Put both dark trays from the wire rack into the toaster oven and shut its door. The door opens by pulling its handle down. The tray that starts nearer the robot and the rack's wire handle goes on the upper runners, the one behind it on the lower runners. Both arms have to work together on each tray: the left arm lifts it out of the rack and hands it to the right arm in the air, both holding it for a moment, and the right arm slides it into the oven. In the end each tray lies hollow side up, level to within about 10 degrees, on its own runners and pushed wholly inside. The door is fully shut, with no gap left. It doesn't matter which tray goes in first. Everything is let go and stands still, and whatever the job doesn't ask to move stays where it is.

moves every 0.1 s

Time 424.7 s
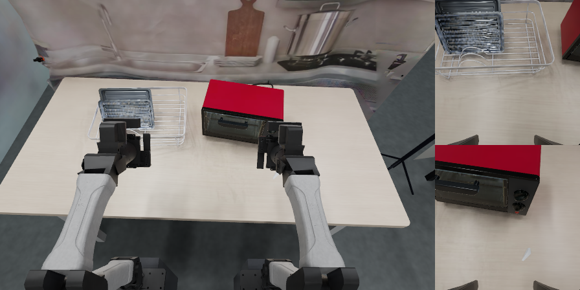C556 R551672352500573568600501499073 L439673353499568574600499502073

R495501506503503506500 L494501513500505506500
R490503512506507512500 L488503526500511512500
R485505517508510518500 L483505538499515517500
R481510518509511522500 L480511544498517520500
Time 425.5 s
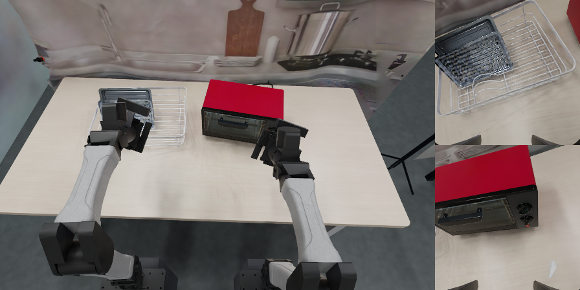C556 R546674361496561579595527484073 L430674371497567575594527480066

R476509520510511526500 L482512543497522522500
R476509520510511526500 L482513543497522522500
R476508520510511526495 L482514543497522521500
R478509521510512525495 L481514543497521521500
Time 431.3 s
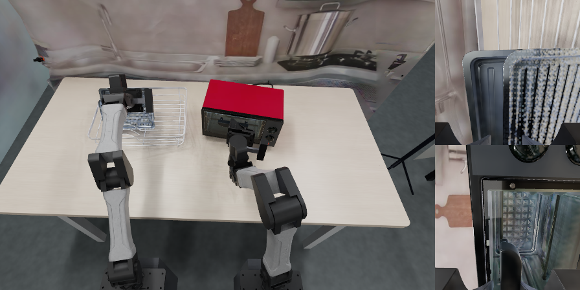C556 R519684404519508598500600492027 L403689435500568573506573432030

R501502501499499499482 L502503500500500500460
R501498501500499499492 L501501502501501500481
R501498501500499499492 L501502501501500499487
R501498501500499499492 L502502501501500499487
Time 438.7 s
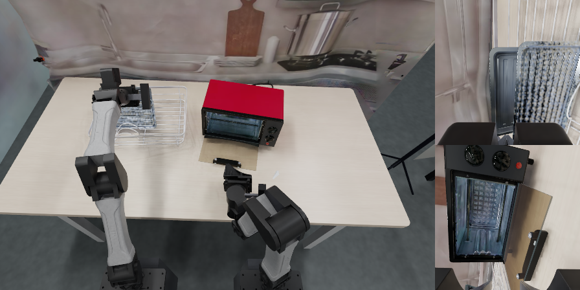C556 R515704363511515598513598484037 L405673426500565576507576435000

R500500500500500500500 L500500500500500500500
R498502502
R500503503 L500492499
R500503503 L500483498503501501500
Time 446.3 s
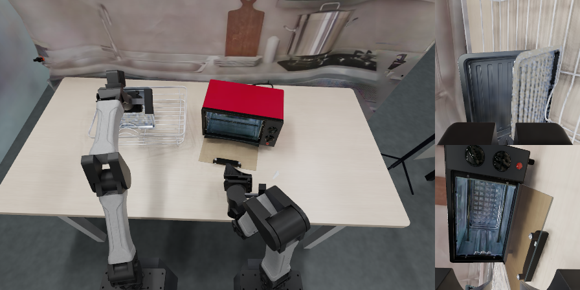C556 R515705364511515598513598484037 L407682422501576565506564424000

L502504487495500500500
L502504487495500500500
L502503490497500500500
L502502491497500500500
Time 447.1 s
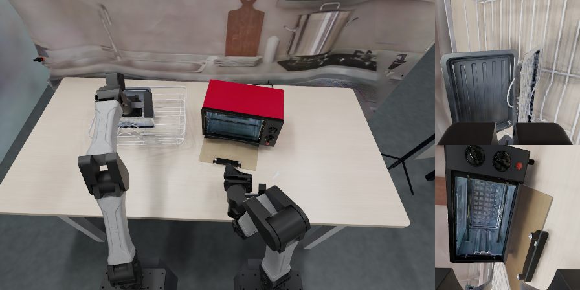C556 R515705364511515598513598484037 L407684416502581559507559419000

L501498499
L501498499
hold
L501498500
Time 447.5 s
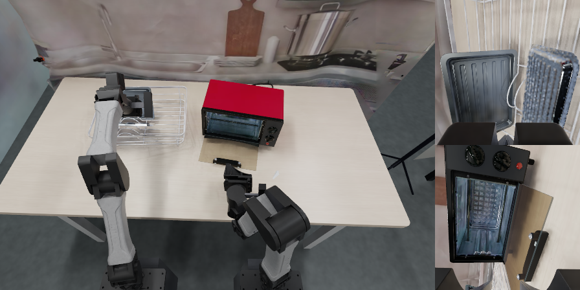C556 R515705364511515598513598484037 L407684416502581559507558419000

L501498500
L501497500
L501497502
L501496503
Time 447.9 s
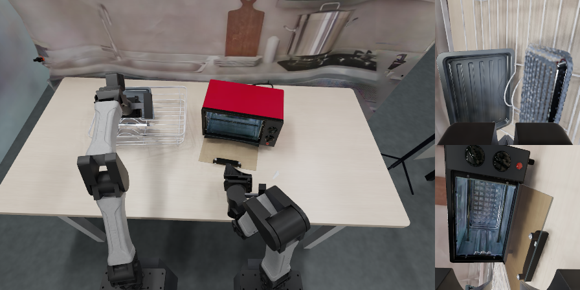C556 R515705364511515598513598484037 L407684415501582558507557418000

L501497504
L502497504
L501498504
L501499503
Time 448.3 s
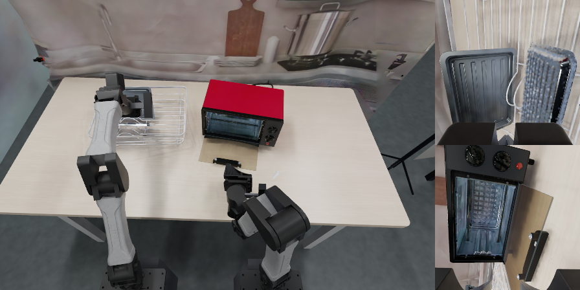C556 R515705364511515598513598484037 L407684416501581559507559419000

hold
hold
hold
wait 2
L500496487502501500514
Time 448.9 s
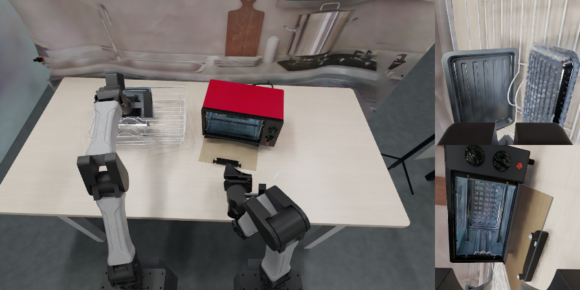C556 R515705364511515598513598484037 L407683416501580559507559420000

L501493477504503500514
L502490477505503500513
L501485485509502500507
L499489492511502500508
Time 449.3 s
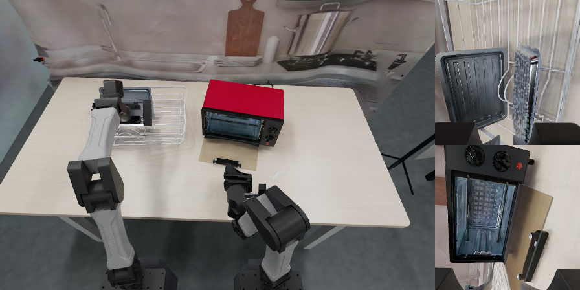C556 R515705364511515598513598484037 L408683407501580560504560420016

L499501490508502499506
L499505496505502499500
L500504499505502498508
L501503499505502498508
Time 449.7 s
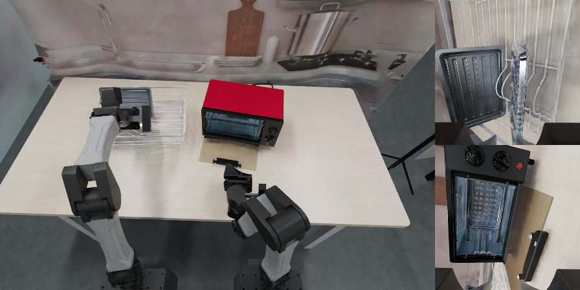C556 R515705364511515598513598484037 L407684403500577564503564423029

L502504495504502498506
L501503495503501498500
L501502497503501498500
L501504496503501498500
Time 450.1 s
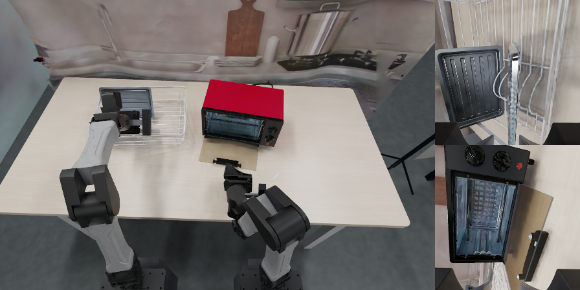C556 R515705364511515598513598484037 L407685401500575566503566425033

L501505495503501498500
L501505496502501497500
L501502500502502497500
L501500502502502497500
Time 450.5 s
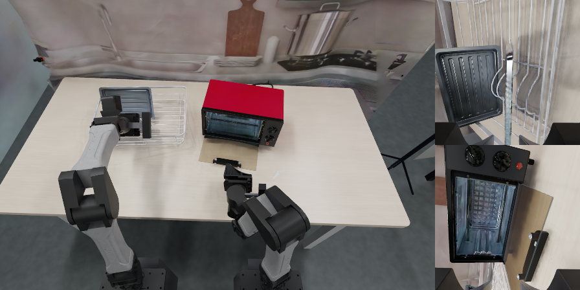C556 R515705364511515598513598484037 L407686400500574567503567426033

L501501501501502498500
L502502500
L502503500
L502503499
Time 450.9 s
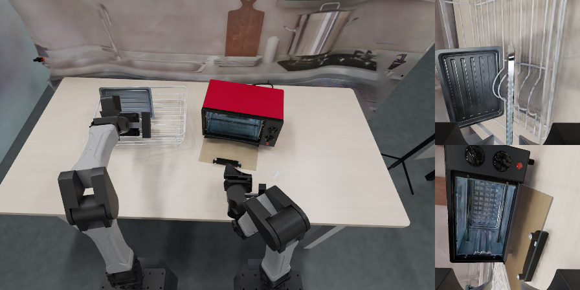C556 R515705364511515598513598484037 L407685400501574568503568426033

L501502499
hold
hold
hold
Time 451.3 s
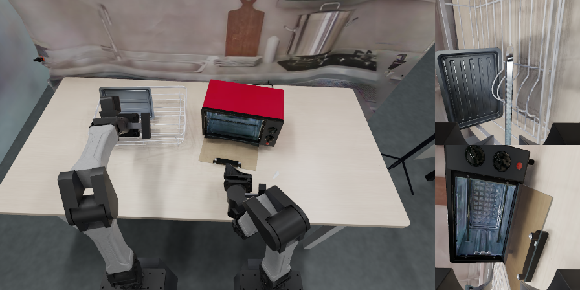C556 R515705364511515598513598484037 L407686400502574568503567426033

hold
L500508507
L500515513501499500500
L499520519501499500495
L499527524501499500495
L500529527499499499493
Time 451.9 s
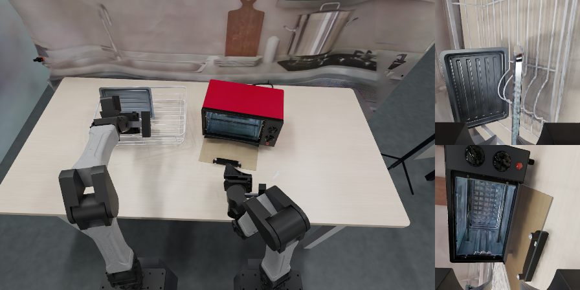C556 R515705364511515598513598484037 L407687404502571570503570429025

L500524529499499499500
L500513524
L500512522
L501516520498499499500
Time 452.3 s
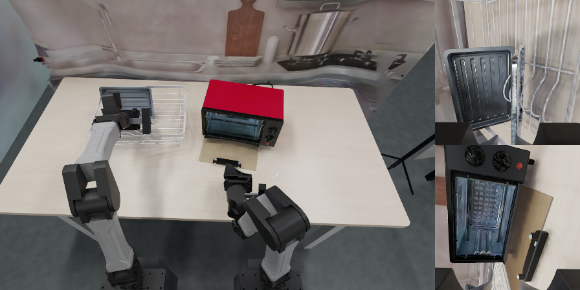C556 R515705364511515598513598484037 L406686409501569573502573431021

L502519517498499498500
L502522515497499498500
L503523514496499498500
L503522516496499498500
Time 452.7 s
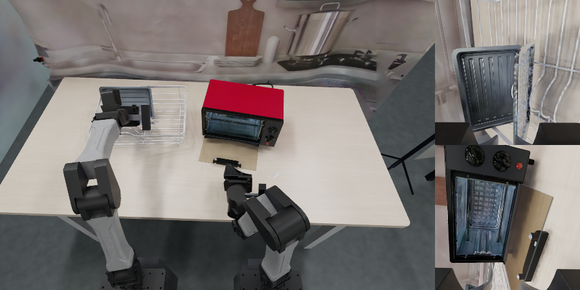C556 R515705364511515598513598484037 L405683412501567575502575433021

L503523515496499498496
L504525514495499498500
L504526513495499498500
L505525511495499498500
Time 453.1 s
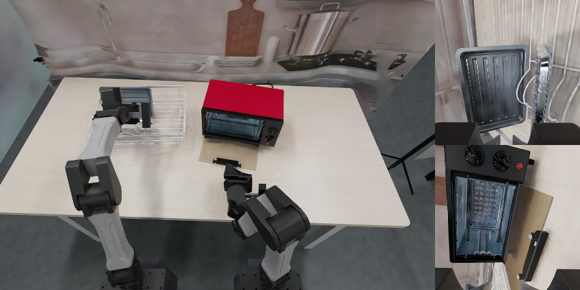C556 R515705364511515598513598484037 L405684415501566575502575434015

L505523508495499498500
L506518507496499498500
L506517507496499498484
L505517506496499498484
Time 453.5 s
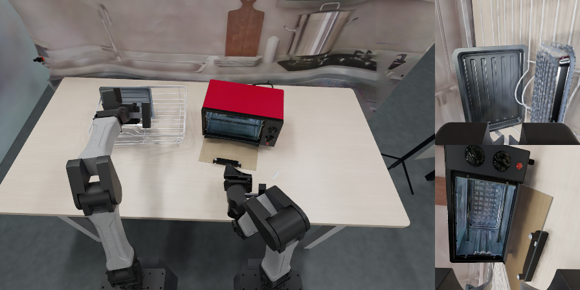C556 R515705364511515598513598484037 L405685416501566575502575434003

L506518506496499498494
L505518504496499498500
L503515501496499499500
L500508499
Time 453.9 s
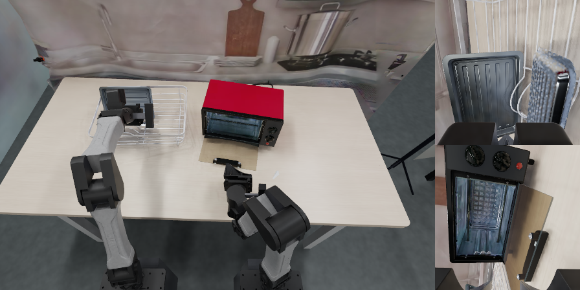C556 R515705364511515598513598484037 L407690417502569573504572431000

L497500498
L497496499
L498496500
L498495500
L498496500
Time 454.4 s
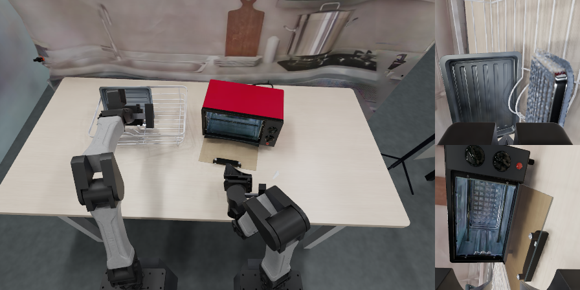C556 R515705364511515598513598484037 L407690417502569572504572431000

L498497500
L498498499
L498498499
L499498499
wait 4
L500488490499500500514
L500478480497500500509
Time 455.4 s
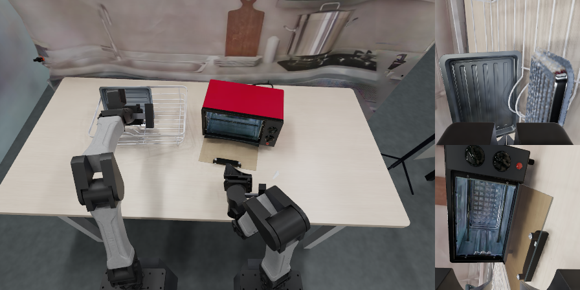C556 R515705364511515598513598484037 L407690416502570571504571430007

L500471472496500500514
L500462467497501500500
L500470469498501500517
L499485472498501500512
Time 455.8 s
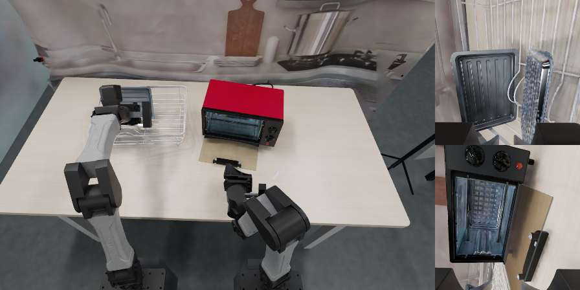C556 R515705364511515598513598484037 L407680409502571570504570429023

L499503476496501500507
L499517479494501500510
L499519483495501500510
L499513485496501500507
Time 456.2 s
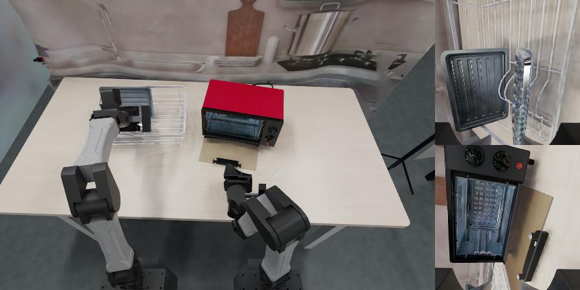C556 R515705364511515598513598484037 L407684404502575567505566425039

L499505487
L499499489
L499499488
L498497492
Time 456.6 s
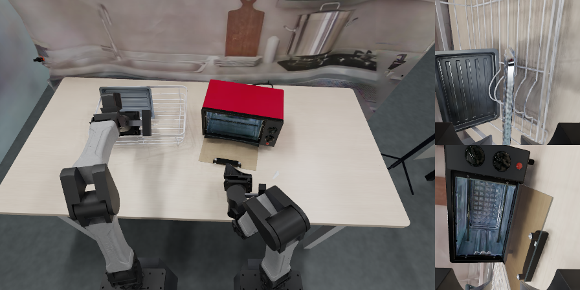C556 R515705364511515598513598484037 L408687401502577564505564423037

L497495496
L497493499503501501500
L497493500503501501500
L498493500503501501500
L498493500503501501500
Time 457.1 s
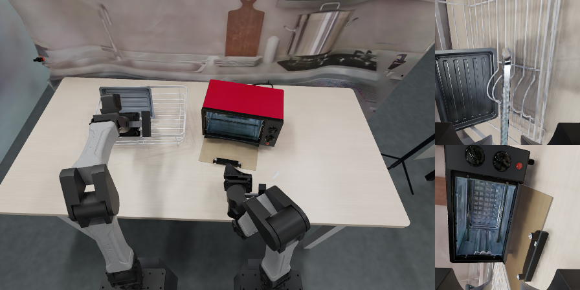C556 R515705364511515598513598484037 L407687400502577564505564423037

L498494500503501501500
L499495500
L500497501
hold
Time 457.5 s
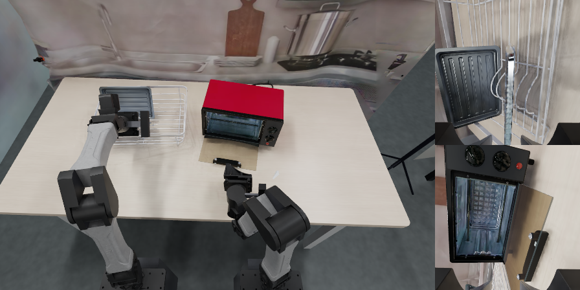C556 R515705364511515598513598484037 L406685400501575566504566425037

L502502501
L502502500
L502503500
L502502500
L501502500
L501502500
L501502500
L501502500
hold
L501506502
L501511504
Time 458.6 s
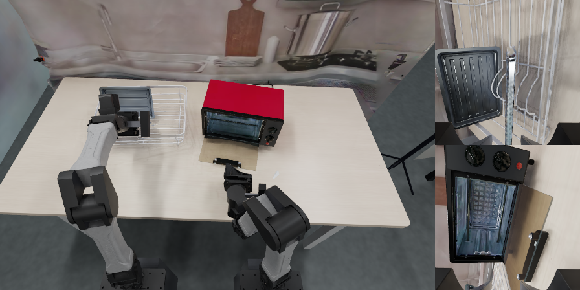C556 R515705364511515598513598484037 L407685400502575566504566425037

L500514506
L500518508
L500519509
L501522511
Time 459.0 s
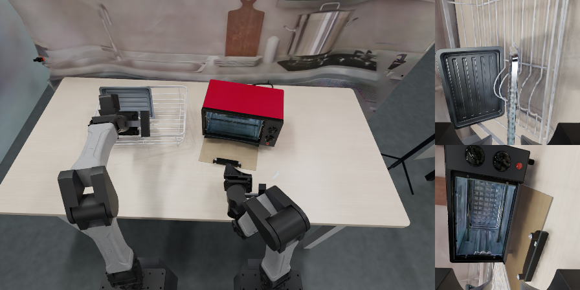C556 R515705364511515598513598484037 L407685401502573568503568427037

L501525511
L501528511497500499500
L500525511
L500522512
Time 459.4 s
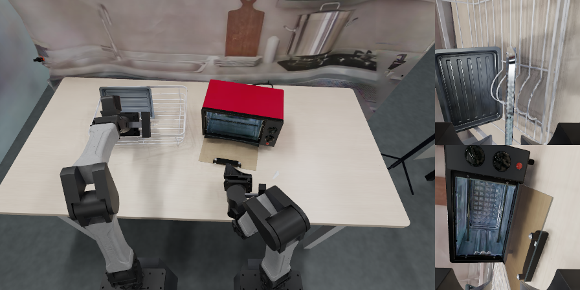C556 R515705364511515598513598484037 L406689403502574567504567426037

L501519511
L501518512
L501517512
L501515512
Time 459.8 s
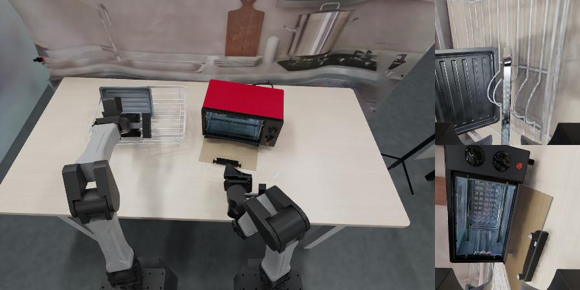C556 R515705364511515598513598484037 L406692404502575566504566425037

L500512511
L500509510
L500507509
L500507509
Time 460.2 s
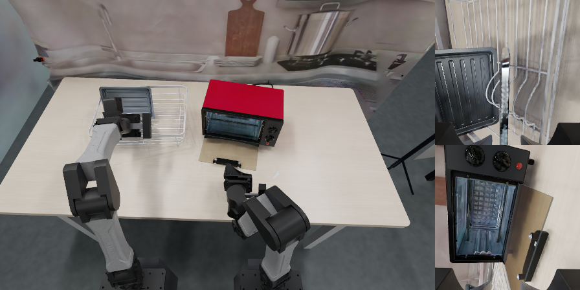C556 R515705364511515598513598484037 L406693404502575566504566425037

L500507509
L500506508
L501502505
L501497503
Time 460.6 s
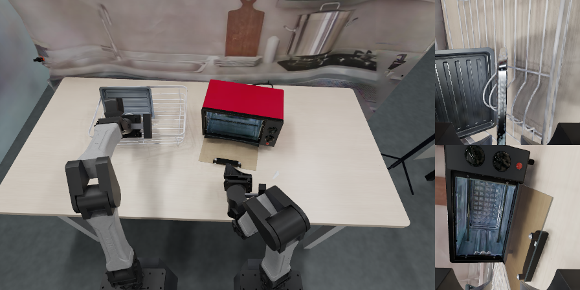C556 R515705364511515598513598484037 L406696406502576565504565424037

L501495502
L501497501
hold
hold
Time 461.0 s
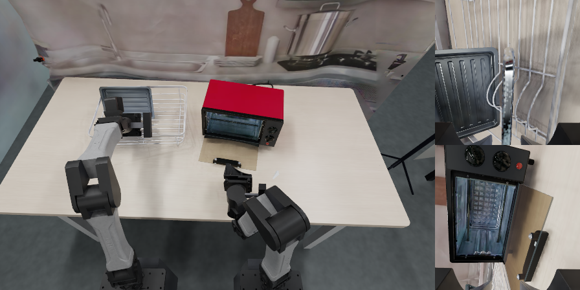C556 R515705364511515598513598484037 L406695407502575567504566425037

hold
hold
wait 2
L500500501500500500495
L499499503500499500495
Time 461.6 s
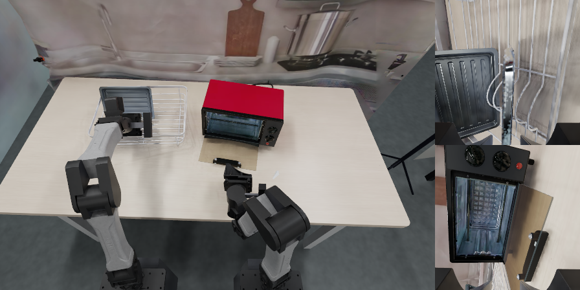C556 R515705364511515598513598484037 L406695407502575567504566425033

L499498506501499500492
L499498508
L499498509502500501495
L499498510503500501500
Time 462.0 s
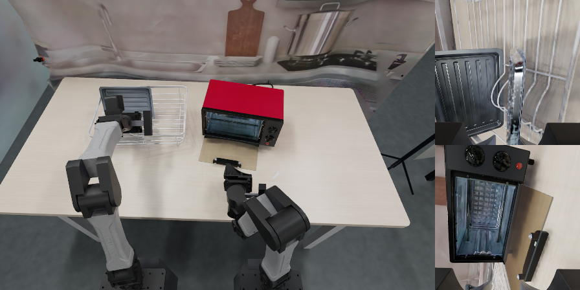C556 R515705364511515598513598484037 L406693409502573568504568427026

L499498511503500501500
L498495513505500501500
L498494514506499501500
L498493513507499501500
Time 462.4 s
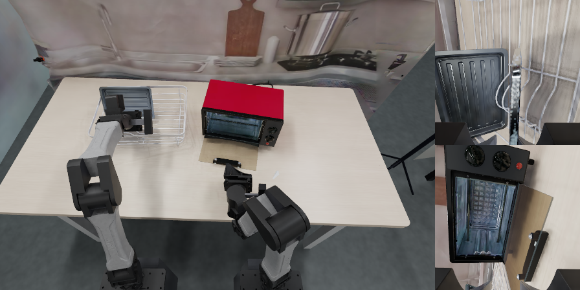C556 R515705364511515598513598484037 L406693411502571570504570429025

L498492513508500501494
L499493513508500501494
L499497510505500500500
L499501506
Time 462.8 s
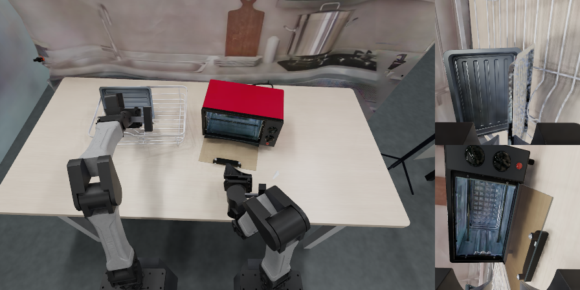C556 R515705364511515598513598484037 L406689414501566575504575434019

L500505503
L500506502
L500506502
L500506502
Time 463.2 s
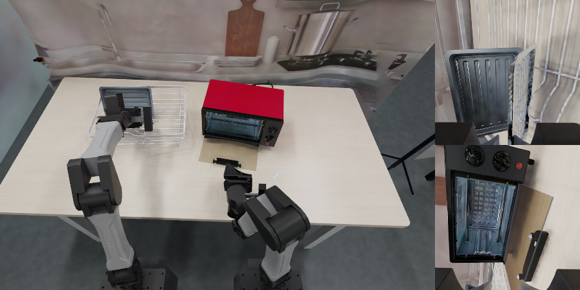C556 R515705364511515598513598484037 L406689415501565576504576435019

L500505501
L500504500
hold
hold
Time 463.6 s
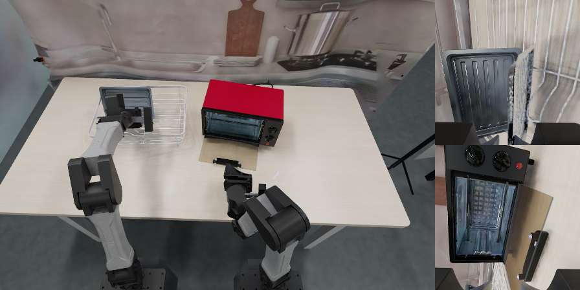C556 R515705364511515598513598484037 L406690415501566575504575434019

hold
L500501500500500500488
L500501500500500500488
L500501500500500500495
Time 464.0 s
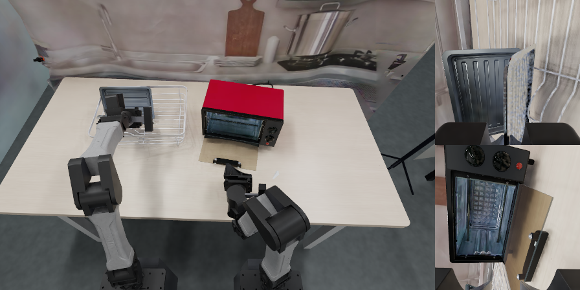C556 R515705364511515598513598484037 L406690415501565576504576435007

hold
hold
hold
L500501499500500500493
L500501499500500500493
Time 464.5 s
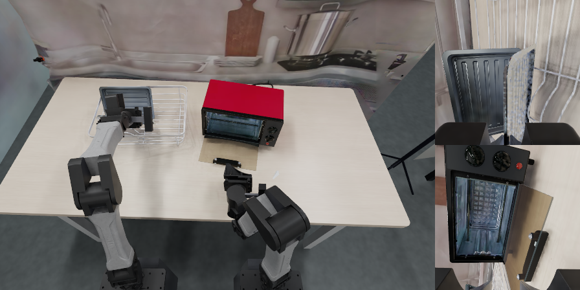C556 R515705364511515598513598484037 L406690415501565576504576435007

L500501499500500500493
hold
L500502499
L500502498
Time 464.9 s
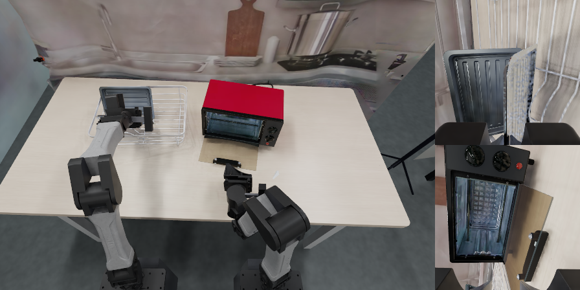C556 R515705364511515598513598484037 L406690416501565576504576435007

L500502498
L500502498
L500502498
L500502497
L500502498
L500502498
L500502498
L500502498
L500502498
L500502498
L501502498
L501502498
